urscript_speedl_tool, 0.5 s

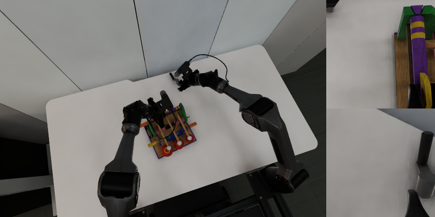R 100 857 434, -43 82 38, 66 0 75, 42. L 7 790 230, 46 87 21, 43 -1 -90, 13. Camera 916, 0 95 31, 100 0 0

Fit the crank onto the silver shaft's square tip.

speedl(in_tool([0.000, 0.000, 0.000, 0.00, 0.00, 0.00]), a=5) # right
rq_move(149) # right
speedl(in_tool([0.000, -0.001, -0.002, 0.00, 0.01, 0.01]), a=5) # left
rq_move(163) # left
